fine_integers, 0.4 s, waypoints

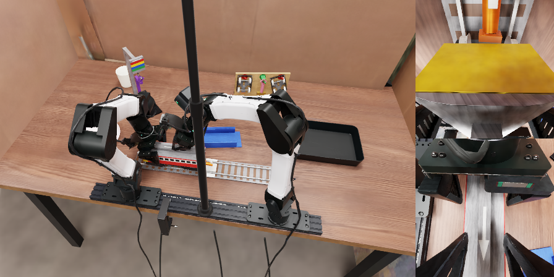R 171 126 125, -1 54 -84, 100 4 2, 41. L 166 192 67, 1 -34 -94, 100 2 0, 89. Camera -472 -96 919, 65 11 -75, 17 -99 0
17058,12606,12530,-18609,-19391,-5610,4097,16629,19153,6694,20113,20495,-3489,8911

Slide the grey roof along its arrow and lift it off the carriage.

16889,12265,10484,-19032,-19408,-5129,4014,16630,19124,6707,20102,20483,-3505,8928
